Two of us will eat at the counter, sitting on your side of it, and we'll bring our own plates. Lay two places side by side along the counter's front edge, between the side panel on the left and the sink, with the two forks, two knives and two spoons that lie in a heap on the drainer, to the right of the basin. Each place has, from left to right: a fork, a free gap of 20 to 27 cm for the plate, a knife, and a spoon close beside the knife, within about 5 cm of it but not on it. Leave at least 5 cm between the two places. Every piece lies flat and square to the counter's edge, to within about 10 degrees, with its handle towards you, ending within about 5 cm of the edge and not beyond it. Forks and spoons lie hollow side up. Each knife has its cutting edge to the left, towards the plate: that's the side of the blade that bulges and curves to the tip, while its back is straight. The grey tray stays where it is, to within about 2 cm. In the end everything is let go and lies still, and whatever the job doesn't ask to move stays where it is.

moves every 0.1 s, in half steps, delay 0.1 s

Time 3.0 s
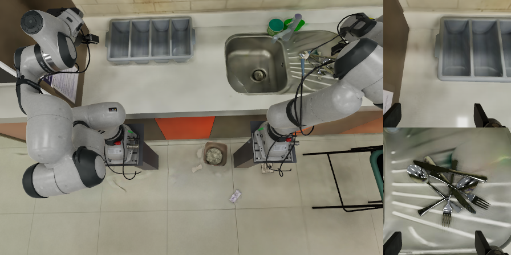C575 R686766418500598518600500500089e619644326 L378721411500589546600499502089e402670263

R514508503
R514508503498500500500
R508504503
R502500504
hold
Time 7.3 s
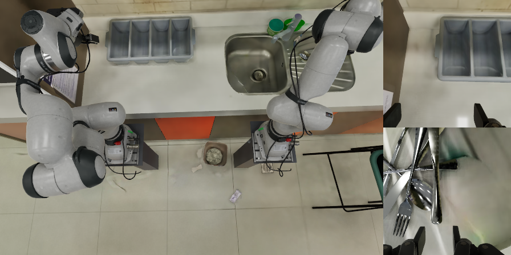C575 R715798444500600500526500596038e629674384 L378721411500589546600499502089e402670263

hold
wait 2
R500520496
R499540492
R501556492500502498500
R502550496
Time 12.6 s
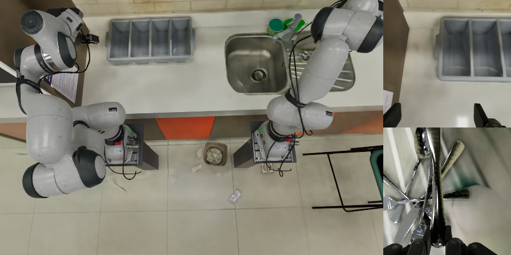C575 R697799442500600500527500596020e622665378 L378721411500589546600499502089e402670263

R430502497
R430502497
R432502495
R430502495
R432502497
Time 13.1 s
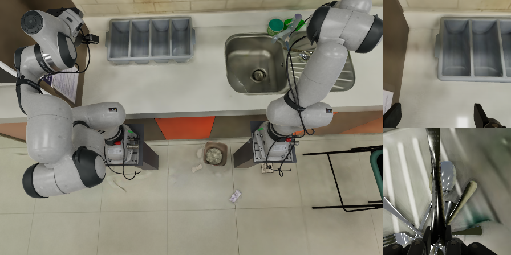C575 R679800441500600500527500596020e615659373 L378721411500589546600499502089e402670263

R432500497
R432500497
R430502495
R430502495
R432502493500504500490
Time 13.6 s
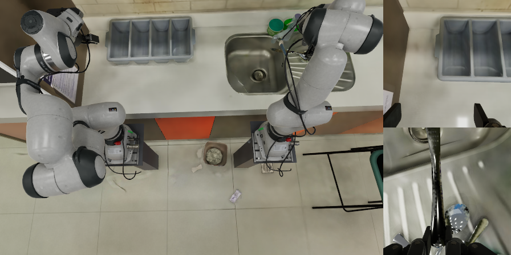C575 R660800440500600500527500596020e610655368 L378721411500589546600499502089e402670263

R432500493500506500490
R434500493500506500490
R432502491500512498490
R433502489500516498490
R433500489502518498490
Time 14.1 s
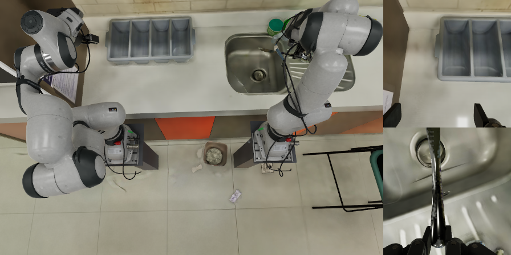C575 R644800438500600500534501594020e606652364 L378721411500589546600499502089e402670263

R433500487502518498490
R435500483500518498490
R435500483500518498490
R435498485502518498490
R435498481502518498490
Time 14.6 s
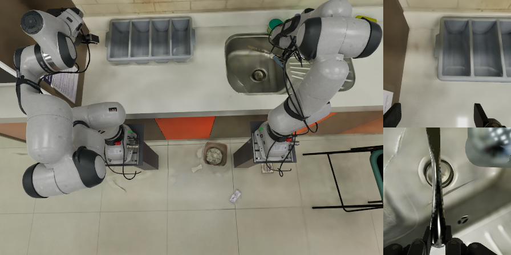C575 R624800434501600500551499586020e602649358 L378721411500589546600499502089e402670263

R435500479502516498490
R435498479502516498490
R438498477502518498490
R436498475500518498490
R438498475502518498490
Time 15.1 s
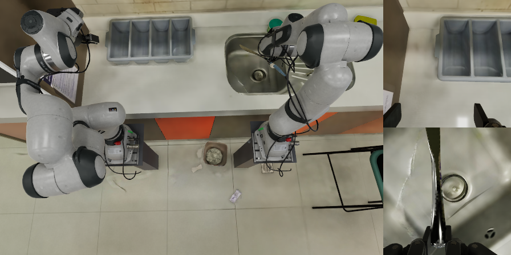C575 R606800428502600501564498577020e600647351 L378721411500589546600499502089e402670263

R438498473502518498490
R438498471502518500490
R438498469502518500490
R438498469502518498490
R438498467502518498490
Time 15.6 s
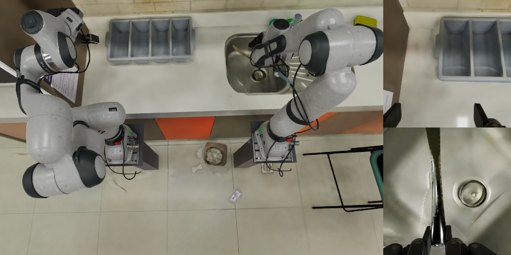C575 R590800421503600502575496566020e600645346 L378721411500589546600499502089e402670263

R438496465502518498490
R443496464502518500490
R443496462502518498490
R443496460502518498490
R443496460502518498490
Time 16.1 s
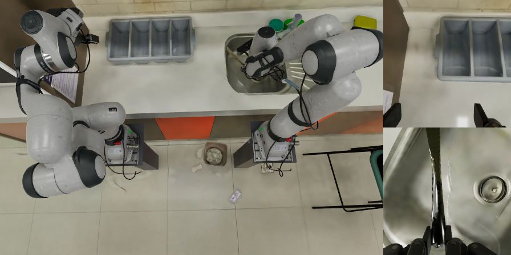C575 R574799411505600503585494552020e600644341 L378721411500589546600499502089e402670263

R445496456502518500490
R447494456502516500490
R447494454502518498490
R445494454502518498490
R445494454502518498490
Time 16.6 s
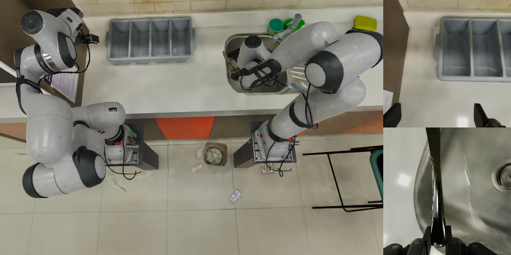C575 R560798399506600504592493538020e599643335 L378721411500589546600499502089e402670263

R447494454502518498490
R447496454502518498490
R445496454502518500490
R445496452500518500490
R445494452500518498490
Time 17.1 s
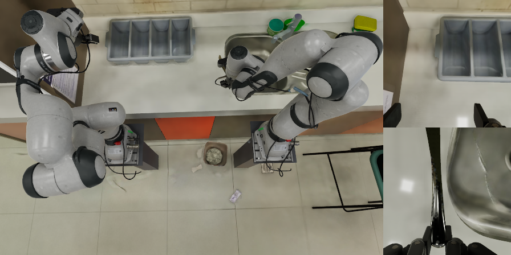C575 R548797388508600505597491524020e598643332 L378721411500589546600499502089e402670263

R443494454502518498490
R443496454502518498490
R445500454502518500490
R447516456500516498490
R451532460500512498490
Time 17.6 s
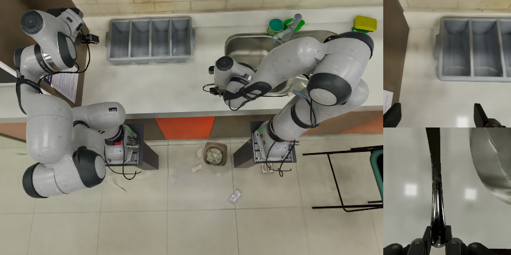C575 R533796375510599506599490507020e593643331 L378721411500589546600499502089e402670263

R456540467500510498490
R471524484502506500490
R488524493
R496530500
R496538498
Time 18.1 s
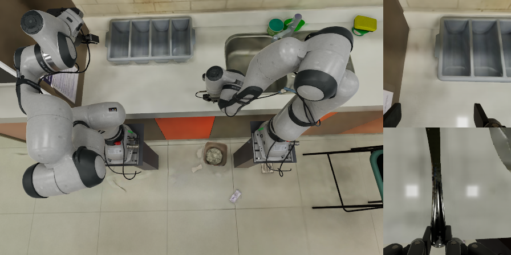C575 R527804370511599506599489503020e584645336 L378721411500589546600499502089e402670263

R496530502
R496520504
R496518502
R496518502
R496516502
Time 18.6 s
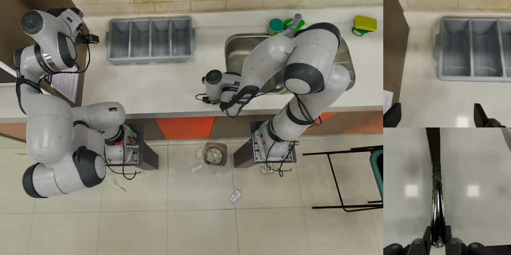C575 R527810370511599506599489503020e579648341 L378721411500589546600499502089e402670263

R496516500
R496516500
R496510502
R498504504
hold
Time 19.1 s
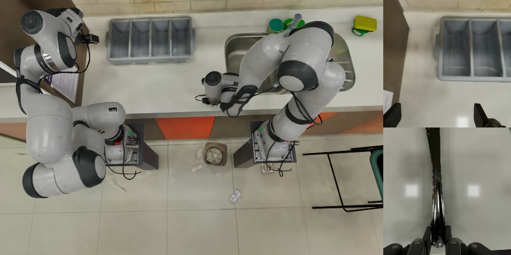C575 R527812370511599506599489503020e576649343 L378721411500589546600499502089e402670263

hold
hold
R498500500500502500514
R498498500500500500513
R498470500500500500513
R500440500498500500507
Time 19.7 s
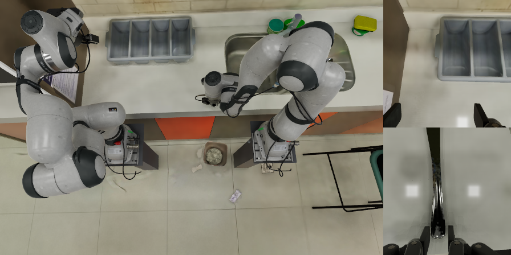C575 R526811370511599506599489502033e579648340 L378721411500589546600499502089e402670263

R508420503500506500500
R514424503500512500500
R525440514500518500500
R532446522500522502500
R544458533500522502500
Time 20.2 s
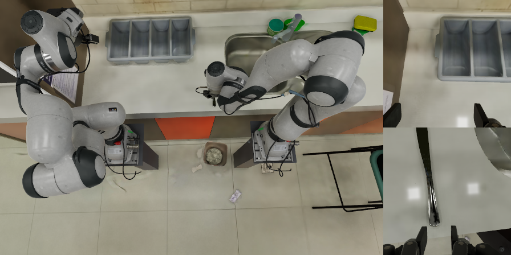C575 R529793373511599506599490490033e593643329 L378721411500589546600499502089e402670263

R551468538500522502500
R553478542500522500500
R553480544502522500500
R553482542502520500500
R555482542502520502500
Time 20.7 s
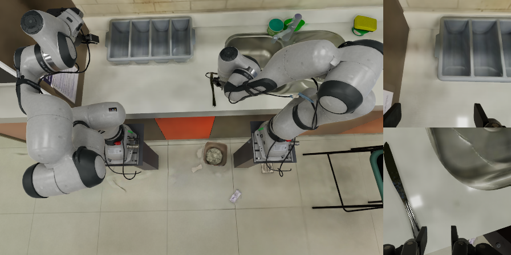C575 R542786384510599505595491470033e602643322 L378721411500589546600499502089e402670263

R555480544502522502500
R555480544502522500500
R553482544500522500500
R553482544500522500500
R553480544500522502500
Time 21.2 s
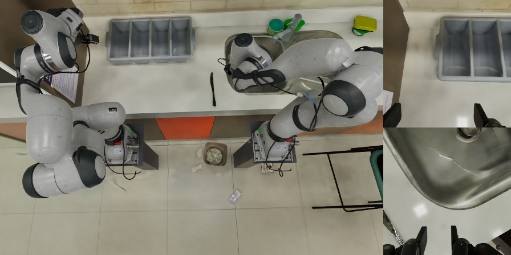C575 R556782396510599503587493451033e607643319 L378721411500589546600499502089e402670263

R553480542502520500500
R553480542502522500500
R553482544502522500500
R555482544500522502500
R555484542500522502500
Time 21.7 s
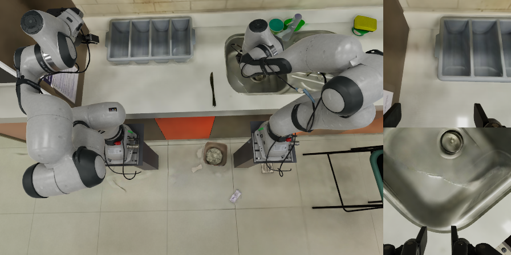C575 R568777406509600503576495435033e608643318 L378721411500589546600499502089e402670263

R555486542500522502500
R555488542500520500500
R557490540500522500500
R559492539500522500500
R559494537500522502500
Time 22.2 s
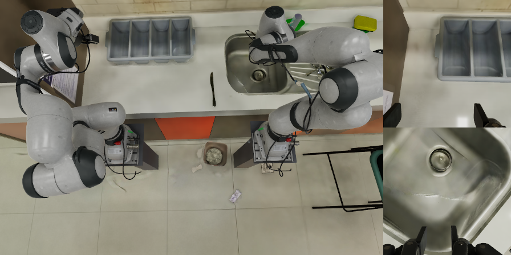C575 R584774418508600502560497420033e608643321 L378721411500589546600499502089e402670263

R559496537500522502500
R560498535500522502500
R560500535500522500500
R562502533500522502500
R562504533502522502500
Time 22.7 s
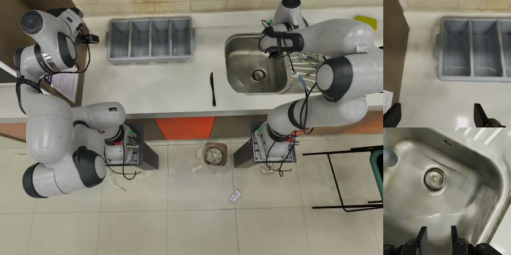C575 R600773427507600501542497409033e607643326 L378721411500589546600499502089e402670263

R562506529502522502500
R562508529500520502500
R562510529500522502500
R564512529500522502500
R562514523502522502500
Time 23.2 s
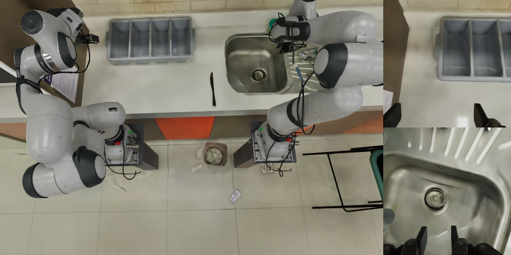C575 R617775434506600500523499403033e607643334 L378721411500589546600499502089e402670263

R562514523502522502500
R565516521500522502500
R563518521500522504500
R563520521500522504500
R563522517502522502500
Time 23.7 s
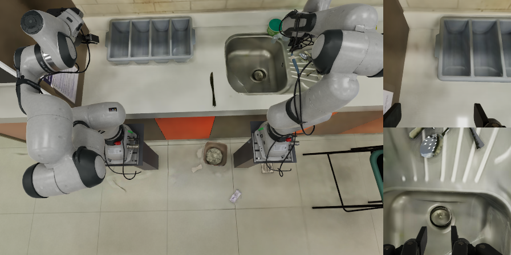C575 R634779439504600500502500400033e608645344 L378721411500589546600499502089e402670263

R563524517500522502500
R561524515502522502500
R563524515500520504500
R563526513502520502500
R563528513500522502500
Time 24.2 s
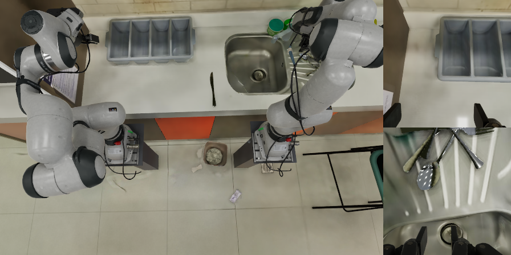C575 R651785442503600500482500402033e610649355 L378721411500589546600499502089e402670263

R561530511500522502500
R562530509500522504500
R562530509502522504500
R558528508502520502500
R547524510502516502500
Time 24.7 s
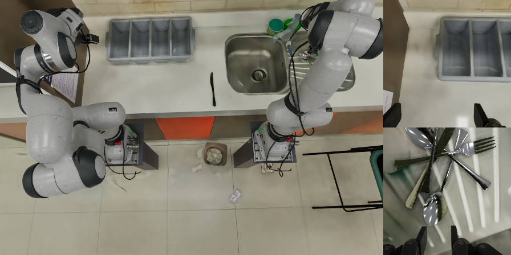C575 R667793443502600499462500407033e613654365 L378721411500589546600499502089e402670263

R535518509500512502500
R520510505500508502500
R514508503500506502500
R514508503502508502500
R520512503502508502500
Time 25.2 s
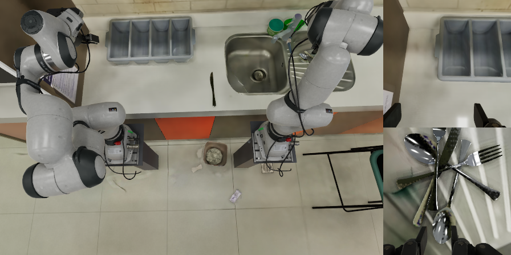C575 R673796444501600499455500411033e615657370 L378721411500589546600499502089e402670263

R518510503
R510508505500504502500
R510506505
R512508503500506502500
R514508503
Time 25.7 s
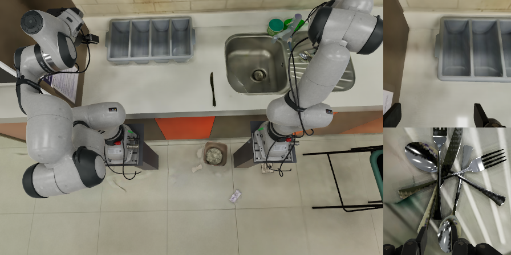C575 R678798445500600499451500413033e617659372 L378721411500589546600499502089e402670263

R506506502
hold
R496502502
hold
hold
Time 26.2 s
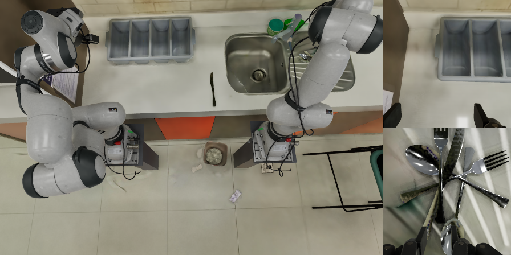C575 R678798445500600500450500413033e618660374 L378721411500589546600499502089e402670263

hold
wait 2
R504520498
R506540498
R510554499
R506546502500498498500
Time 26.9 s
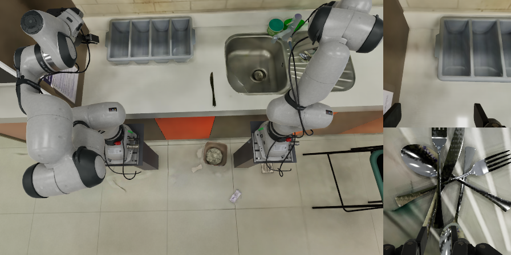C575 R679805444500600499450499413033e619662376 L378721411500589546600499502089e402670263

R502524502
R500518502
R502520500
R504524500
R502520502
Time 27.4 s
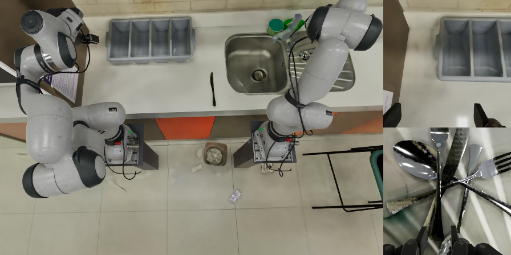C575 R680812444500600499451499413033e620666380 L378721411500589546600499502089e402670263

R500512502
R500512502
R502514500
R502514502
R502510502
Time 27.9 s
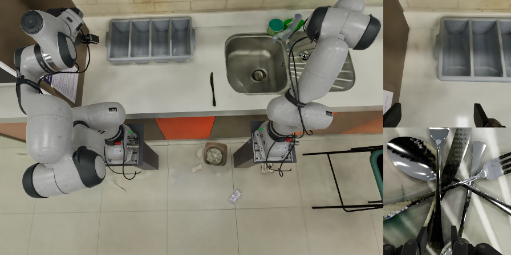C575 R680815444500600499451499413033e621668382 L378721411500589546600499502089e402670263

R500504502
hold
hold
hold
R502498500502500500467
R500498500502500500467
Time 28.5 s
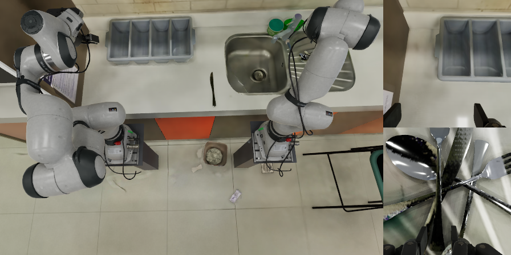C575 R680816445500600499451499413032e621669383 L378721411500589546600499502089e402670263

R500498498500500500469
R498498498500500500479
R500492500500500500483
R500484498500500500483
R500456498500500500483
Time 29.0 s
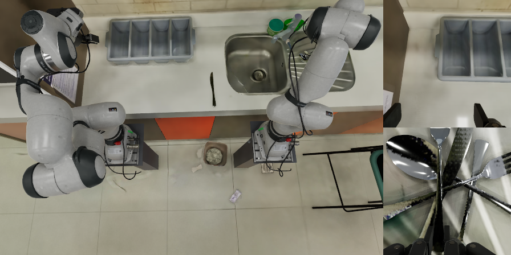C575 R680815445500600500451500413017e621668381 L378721411500589546600499502089e402670263

R500432498
R500418498
R500422496
R500460494
R498490496
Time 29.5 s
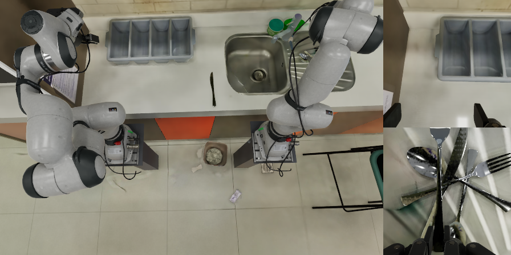C575 R680797445499600501451500413017e618660374 L378721411500589546600499502089e402670263

R500508498
R504504502
hold
hold
hold
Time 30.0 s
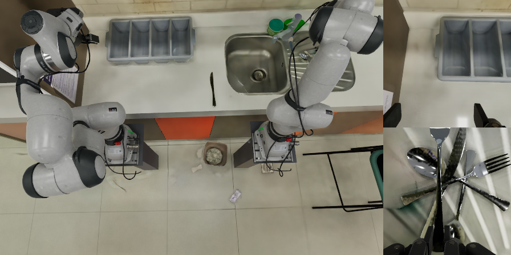C575 R680798445500600500451500413017e617659372 L378721411500589546600499502089e402670263

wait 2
R471500492498492500490
R441500486498484500490
R423496480500480498490
R429494481502482498490
R436498477500482498490
R435498481500482498490
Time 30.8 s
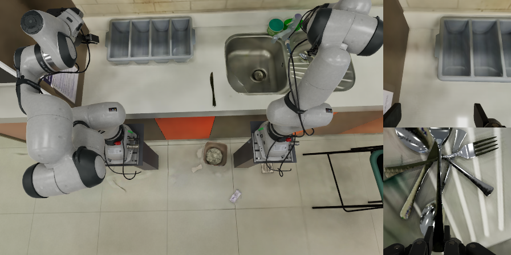C575 R663798441500600499465499406017e613655367 L378721411500589546600499502089e402670263

R431498481502480498490
R431496479502482500490
R433496479500482500490
R433496481500482498490
R431498481500482498490
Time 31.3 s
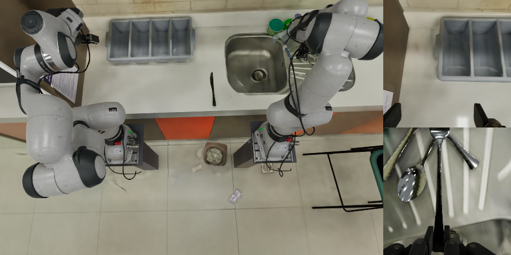C575 R646798436501600499482499402017e609650360 L378721411500589546600499502089e402670263

R432498477502482498490
R434496477502482498490
R434496477502482498490
R432496477500482498490
R434498477500482498490
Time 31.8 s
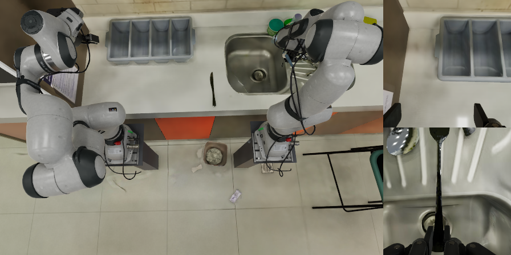C575 R630797431502600499497499400017e607647353 L378721411500589546600499502089e402670263

R434496477500482500490
R434498477502482500490
R434496477502482500490
R434498475502482498490
R434496475502482498490
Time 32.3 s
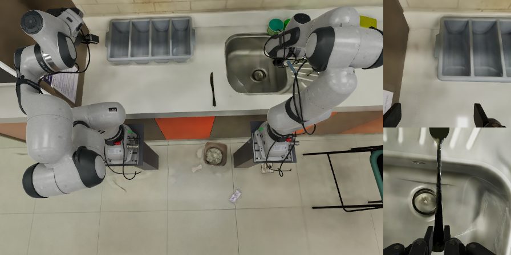C575 R611797425503600500516499401017e604645346 L378721411500589546600499502089e402670263

R434496475502482498490
R434498473500482500490
R436498475500482500490
R436498475502482500490
R434496473502482498490
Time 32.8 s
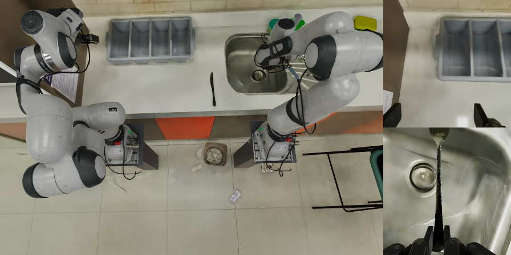C575 R594797419504600501533499405017e602644341 L378721411500589546600499502089e402670263

R434496469502482498490
R434496471502482498490
R436498471500482500490
R436498471500482500490
R436498471502482500490
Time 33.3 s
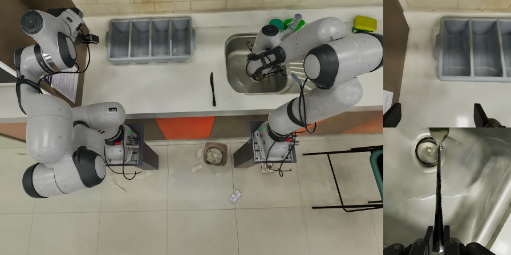C575 R577796411505600502548499413017e600643337 L378721411500589546600499502089e402670263

R436496469502482500490
R436498469502482500490
R436498469500482500490
R436498469500482500490
R436498469500482500490
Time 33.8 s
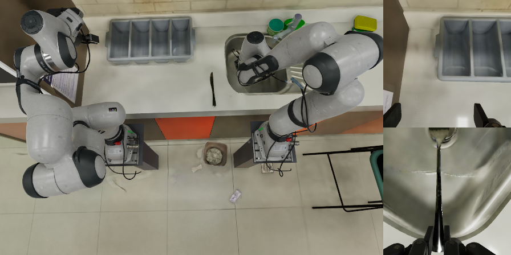C575 R561796403505600503563500422017e597643335 L378721411500589546600499502089e402670263

R436498469502482498490
R436498467502482498490
R438498469500484500490
R438498471500484500490
R436500471500482500490
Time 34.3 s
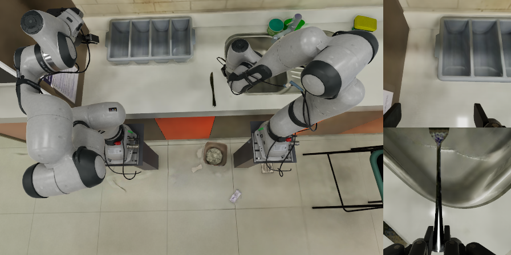C575 R545795396504600505575500433017e594643334 L378721411500589546600499502089e402670263

R434500469500482498490
R438500471500482498490
R436498475502482500490
R436500473502482500490
R436500473502482500490
